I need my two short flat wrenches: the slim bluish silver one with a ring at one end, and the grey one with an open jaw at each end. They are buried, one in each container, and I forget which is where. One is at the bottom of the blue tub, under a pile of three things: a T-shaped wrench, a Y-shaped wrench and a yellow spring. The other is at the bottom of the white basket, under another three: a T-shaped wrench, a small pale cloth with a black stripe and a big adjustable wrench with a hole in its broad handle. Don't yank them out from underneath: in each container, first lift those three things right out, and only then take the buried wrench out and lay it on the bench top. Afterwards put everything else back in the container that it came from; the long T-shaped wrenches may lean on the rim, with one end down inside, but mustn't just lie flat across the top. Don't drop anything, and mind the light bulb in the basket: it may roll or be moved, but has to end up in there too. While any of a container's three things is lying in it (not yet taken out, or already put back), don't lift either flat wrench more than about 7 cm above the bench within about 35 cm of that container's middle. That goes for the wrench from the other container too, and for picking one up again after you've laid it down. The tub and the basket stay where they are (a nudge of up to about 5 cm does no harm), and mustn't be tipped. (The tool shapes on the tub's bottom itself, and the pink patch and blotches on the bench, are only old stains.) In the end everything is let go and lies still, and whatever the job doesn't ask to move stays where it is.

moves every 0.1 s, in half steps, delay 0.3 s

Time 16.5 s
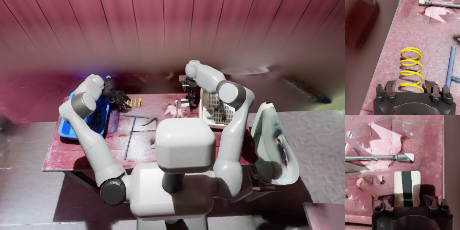C560 R531790446499600501495499600070e569674373 L435789441556582512522500402064e406677360

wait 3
R500474500 L500482500
R500448500 L500464500
R507400507502494498500 L494434501502500504500
R515370510504488496500 L486420497499500506500
R542380517511464491493 L455420489496500520494
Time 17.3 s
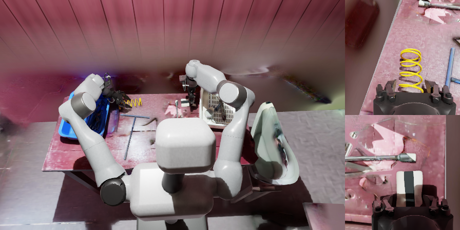C560 R531788445499600499495500600070e570673372 L436787441556582512522500402064e406676359

R569408513512442485493 L423430484495500532494
R586456501510436483490 L401448482494500540489e519454476
R588482501510436483493 L390466478491500545492e518466482
R589500495510434485490 L390482474491500545488
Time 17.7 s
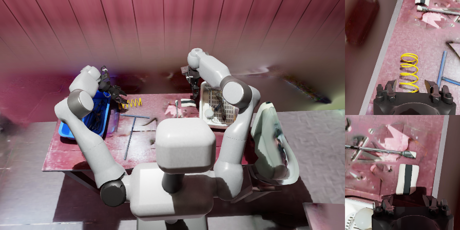C560 R537768446503600503475498597067e571664366 L430773439549587510522499402062e408668355

R589500497513434487493 L392486476491500545492
R589500495515436490490 L386492472491498545488
R587500493513436491493 L386492472491498545492
R587500493515436494490 L388490472489500545488
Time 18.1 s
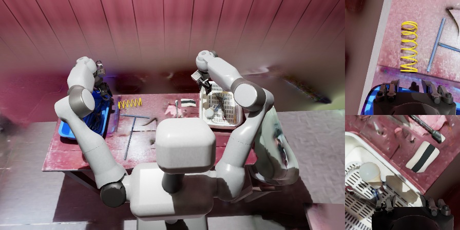C560 R554764448512598515431497573055e581658357 L408767434520598504522500402049e413661352

R587500493517436494493e622534426 L393492471489500545492e512500505
R579502490514442497491e620550428 L408496476492500537491e498504502
R567504493514448501494 L432500481493500527495
R549502495510466501495 L453500487496500520495
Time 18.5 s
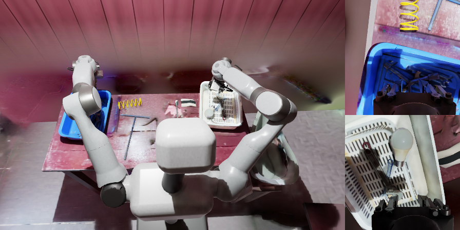C560 R571764448509595531405499530044e598658346 L384766429487599497522500402035e419658353

R531504493506480503500 L469500489497500514500
R510498497504490502500e508496485 L483498492497500508500e492502499
R502498498e493484493 L494500497e488502497
R502496498
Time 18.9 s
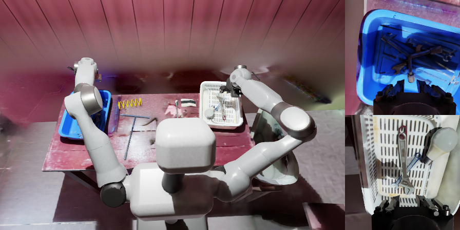C560 R583765447499591540400500498037e616667335 L371765426469595493522500403028e420659354

hold
hold
hold
hold
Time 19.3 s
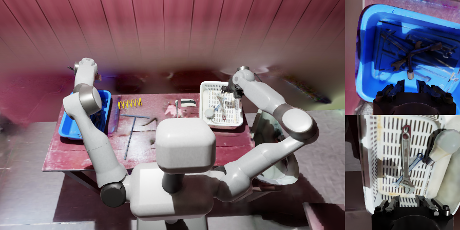C560 R584765447497591542400499495036e617667333 L370765425467594493522500403027e419659354

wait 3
R502522498496500500500 L504522500
R502542496492500499500 L508542501500498500500
R507576493488502499500e470494539 L514574499498496498500
R507594493486502499500e462494550 L516592502500494498500e477546526
R511592493488500497500 L508586501e472544521
R506578501494500497500 L502572500
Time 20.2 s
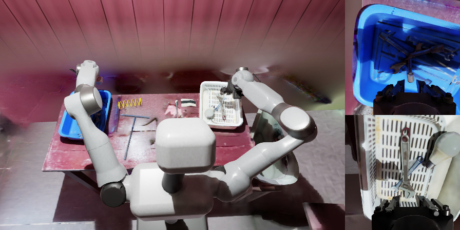C560 R584770447496592539400498495036e615667336 L371771425467594492523500403027e419662356

R506554505e475502531 L498546502
R502536504e469492527 L494530499
R508516505498500498464 L496512504500500500473
R506510501498500498464 L498506502500500500473
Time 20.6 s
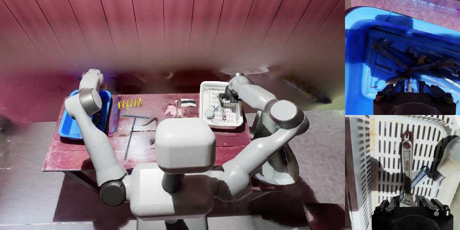C560 R584786446497594534400498496036e611668344 L372787425468594491525500403027e415669360

R504504500500502500476 L500500504502500500483
R502504500500502500485e487492505 L502500504502500500491e490502497
R502504498500500500484e487492505 L502500502500500500491e490502497
R502504498500500498484 L502500502500500500491
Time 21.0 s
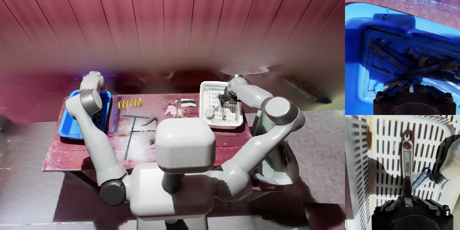C560 R584789447497594533400499495016e607667347 L371790425467594491526499403010e414671361

R502504498
R502504498
R502504498
R502504496
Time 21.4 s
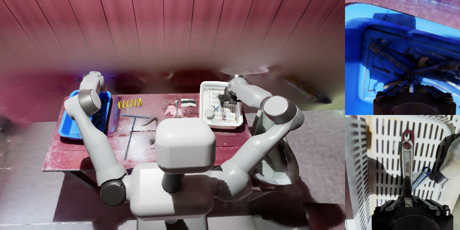C560 R584789447497594534400499496016e606666347 L371790425467594491526500403010e413671360

R502478498 L500482502
R502454498 L500462502
R500408496508506499490 L502428500
R499376492516514500490e485428428 L500406498
R494386457514538501490e469416416 L515400475
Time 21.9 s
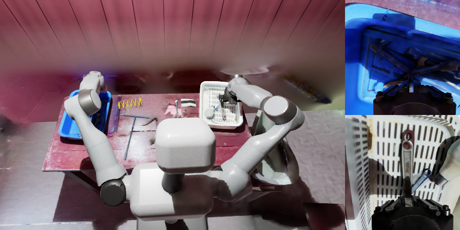C560 R585788446498595532400499496016e605664345 L372788425467594490526499403010e414670360

R502410428508558497490 L527402455e493424429
R496450405502562498490 L542424426e489422416
R494470407500562498490 L555448413502502498491
R496486407498564498490 L561474400
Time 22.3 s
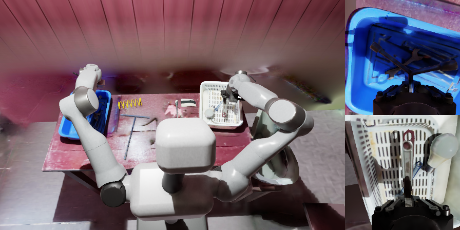C560 R585769440505592538402498518016e602652334 L374772421467594491526500403010e415660352

R496488409498564498490e474476475 L561484396498504500491
R494490409498562500490e484484478 L562492392
R485492412498562504490 L562490394e501458418
R489490412500564502490 L562492394500502498491e503462416
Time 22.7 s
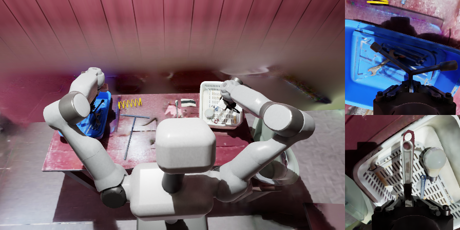C560 R585765420523593531422499562016e593642325 L384763405467594492525500403010e414647336

R491488415500564500490 L563492398
R491492413500562502490 L559504398500504500491
R493492415500562502490 L559518400
R494512409500564502490 L549554417e522488486
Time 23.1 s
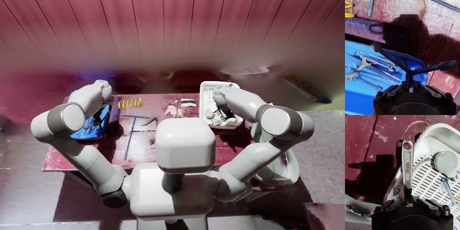C560 R584765400532593515461499592016e589639322 L396761384467594492524500403010e415639321

R494530407502564502490e479488492 L535584439e523500531
R494570419500548502490e454488521 L514596461
R505596434498534498490 L505598476
R507596452496518498490 L503578490e512526574
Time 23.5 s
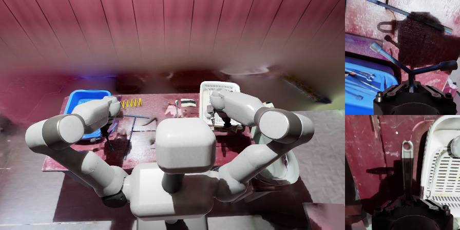C560 R583767381533594498508499600016e586637320 L407768368467594494522502403010e417635314

R505582468496506500490e463514566 L503560492e534516562
R501556488e453506549 L496536498
R507534493 L496526498
R504516500500498498515 L498512502500500500516e528500517
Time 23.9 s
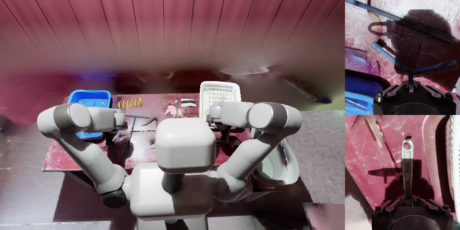C560 R582784370531595491529499596016e580637327 L408786364467594493522500402010e418640327

R500508500500498500515e463496512 L498506500500500500516e535494512
R498502502500500500513e463494506 L496500502500500502514
R506498503
hold
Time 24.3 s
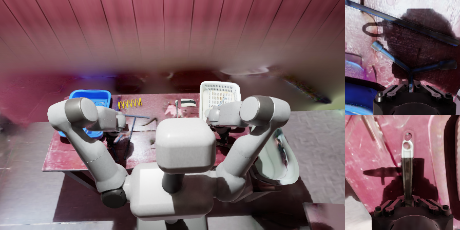C560 R582790368531595491529500596022e574638334 L408791364467594493522500402016e422641333

R500500504
R500500504
hold
hold
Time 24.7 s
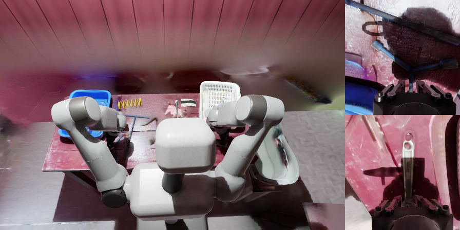C560 R583790368532594490530500596030e570637333 L408791364467594492522500402025e425640333

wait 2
R500474504 L498472500
R499448506 L498446500
R501406528502494500500 L497406508
R502380542504490500500 L495380508
R503386587508474503500 L470398557504518496500e474478419
R504406617505458507500e547502471 L445428599505532492500e435506465
R505448639503444510500e584526521 L435466620501538490500
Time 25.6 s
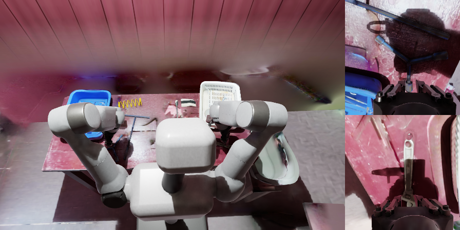C560 R582778369531594489527502596030e570634326 L408778363467594491522498402025e426636324

R496486650502434516500 L428486631501540492500
R499508645496434516500 L424500631499540490500e426548551
R503508643495434514500e566556577 L424498631501542490500e423556548
R505508645495434514500e564564581 L426498633503542490500
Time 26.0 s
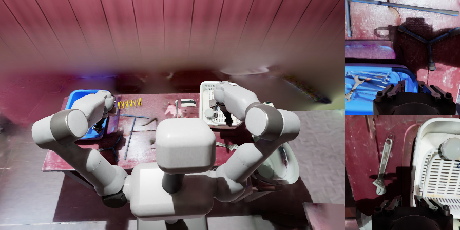C560 R583763393529596502492500600030e576634321 L398765382471596499497498400025e418636317

R501510647494434515500 L427496635501542490500
R506510635495442512500 L431496623501536492500
R507510623497448510500 L434494612503532494500
R505508587497464506500 L453496580503522494500e462556538
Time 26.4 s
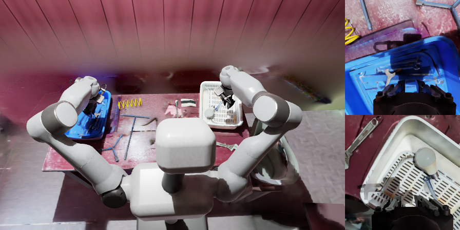C560 R583763422516598509445501583030e587644336 L383766407479598505465498406025e406646327

R504506557498478504500e524550541 L466498555502514496500e465546522
R501504528500488502500e524532519 L487498529500506498500
R499504510 L497498512
hold
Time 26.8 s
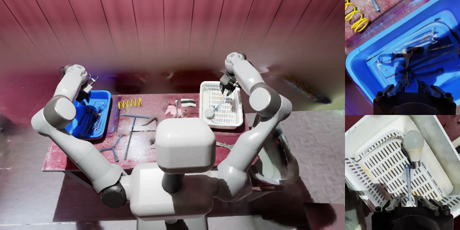C560 R584764443508599510420500561030e590655350 L373765426485598509446499416025e400656337

hold
hold
hold
R500520500498500502500 L502524500500502500500
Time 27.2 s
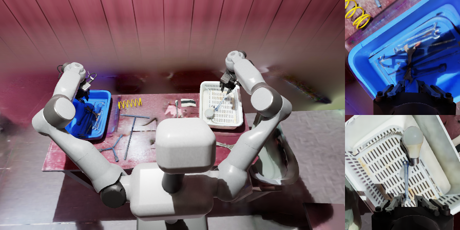C560 R584765445506599511419499558030e592659352 L371765428486599509445500416025e398659339

R500544500 L502546500502504500500
R500582498496500502500 L505582492500506500500
R501604494492500503500e524558535 L505602490498508500500e468546515
R501602492492500503500e529562533 L503600490496506500500e468550517
R502586496 L504582496
R502558500 L502552502
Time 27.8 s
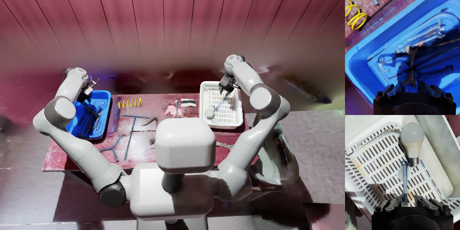C560 R584775446505599510418499558030e593662355 L372776429485598511442500418025e396662341

R502540498 L496536500
R500520500 L496516502
R502508500e514516501 L498508500
Re514514499 L498506498
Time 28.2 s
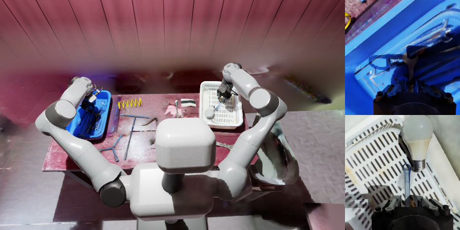C560 R584789445504600507418499558030e596671359 L372790428486599510441500419025e393670344

L498506498
L498506498
R502504500 L498506496
R502504500 L498506496
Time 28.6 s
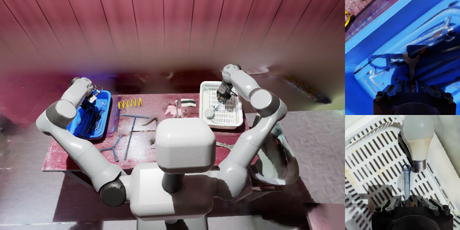C560 R584791446504600507418499558030e598673360 L372791429486598510441500419025e393670345

R502504498 L498506496
R502502498 L498506496
R502502498 L498506496
R502504498 L498506496
R502506498 L498506496
R502508498 L498506496
R502508498500500500470 L498506496500500498475
R502508496498500500470 L498506496500500498475
R501508494498500500480 L500504496498500500485
R501506494498500500491 L500502496498502500490
R500506496498500500491 L500502496500502500490
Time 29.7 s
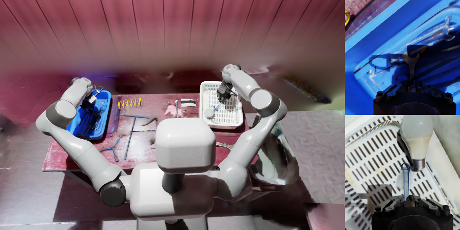C560 R584791446503600508418498558015e598673360 L372791429486598511441501419013e393671345

R500506496498500500491 L500502496500500500490
R501506494 L500502496
R501506494 L500502496
R501506494 L500502496
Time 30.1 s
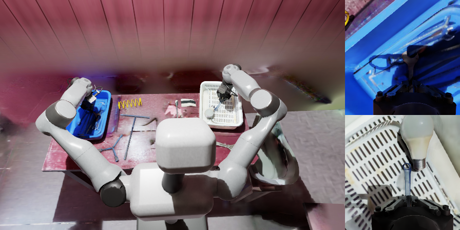C560 R584791446503600507419498558010e598673360 L372791429486598511440500420010e392671345

R501506494 L500502496
R501506494 L500502496
R501506494 L500502496
R501506494
R501504494
R500480496 L500476498
R500458496 L500448498
R498412504 L514402499502504500490
R497380508 L529374495504506500490
R466378496506490501491e512462461 L571386479504516500490e495446431
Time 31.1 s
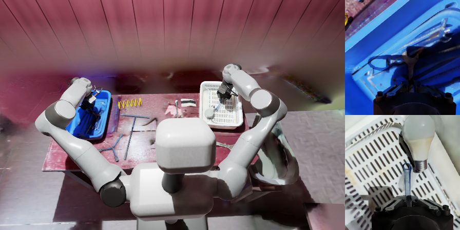C560 R584790445504600506419500558010e598673359 L372789427487599509441499420010e392669343

R434392479506480501491e512464459 L603414461502524500490e492452427
R394440455504470502491 L634452446500528498490
R379476445502466502491 L637472442502530498490
R372498434500462500491 L637486438500530500490
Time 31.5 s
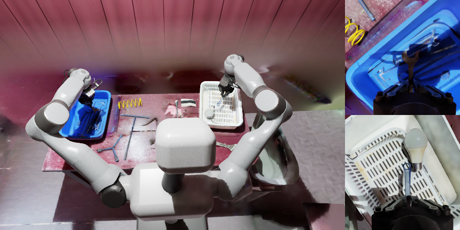C560 R581771442504600506416501555010e598666354 L380769423486599511435499424010e393659333

R374496436502462500491e495488493 L633488440500530500490
R372496436502462500491e492494499 L605508455502524500490e497494486
R372498434502462502491 L574528468502516500490e490510501
R376514435500462500491 L540552482500508500490
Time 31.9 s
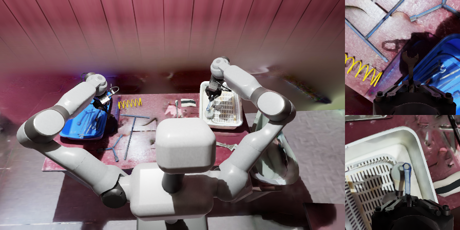C560 R558767431502600507406500534010e598661350 L407764412490599513422500438010e394652324

R378526435500464500491 L519564496
R399560447500470500491e468518541 L504570500
R420588455500474498491e470534551 L500568500
R453594469498486500491 L500568500
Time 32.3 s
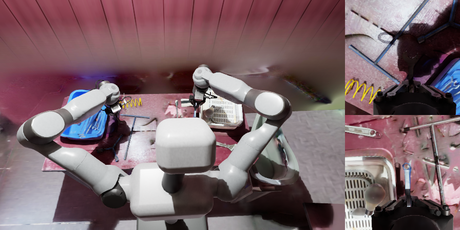C560 R534769419499600508400499509010e594660352 L420771406491598515416500446010e394653325

R476582481498492500491 L500568500
R494556495 L500552500e489530525
R498538496 L500538500e488524517
R500518500500500500516 L504516504500502498515
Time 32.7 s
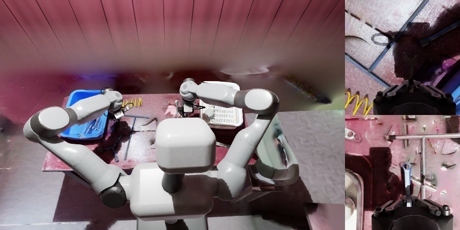C560 R521785412499600508400499495010e589665359 L420785406490598515416500446010e393658331

R500508500500500500516 L501506506500502498515
R498500502500500500513 L501498510502500500513
L499496508
L501496506
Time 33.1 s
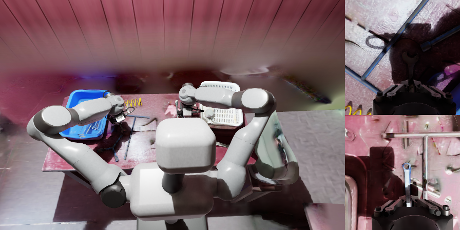C560 R520791411499600507400499495016e588668363 L420792405491599513416500446016e392662335

R500498504 L501496506
R500498504 L501496506
L501496506
L501496506
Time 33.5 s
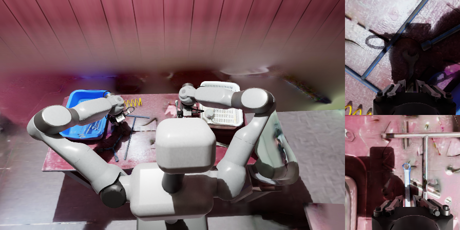C560 R520792411499600507400499495024e588668363 L420792405491599514416500446024e392662335

L501496506
L499496506
L500498504
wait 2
R500470500 L500484502
R500444500 L500472502
R497412506 L500452500
R497398506 L500440498502498500500
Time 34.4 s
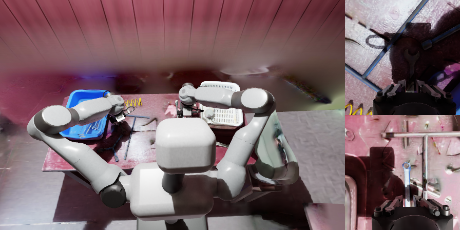C560 R520791411499600507400499495024e588667362 L420792406491599514416500446024e392661335

R508394501506512501500 L496438481502482500500
R521398492506522501500 L490444463502468500500
R549436471506542499500e543470438 L485464450504460502500
R573472457508562499500e549478435 L484484446504458502500
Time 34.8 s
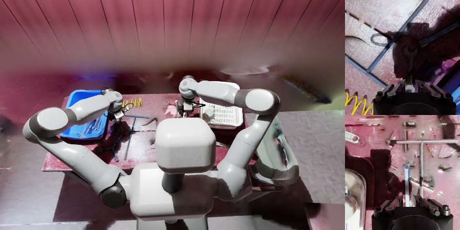C560 R521775410499600506400500496024e589661356 L419782405490598514418500443024e392658330

R585496439504570498500 L484496440500458502500e485498470
R589496437506570497500 L484498440500456502500e485502474
R587498437507570495505 L488500442502456502500
R585502437504570496505 L486500442502458502500
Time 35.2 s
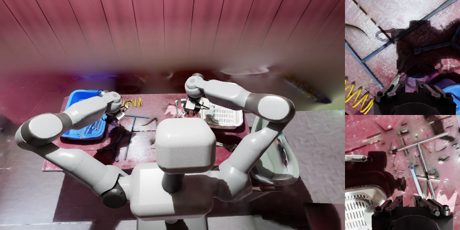C560 R531765404503599511405500531024e596655344 L416776395484598512438500422024e391654322

R585504439502572496505 L486500442500458502500
R585506437502572496500e517480433 L486498442500456502500
R583508436503570494500e505474434 L484498444500456502500
R589506439503572492500 L484500444500456502500
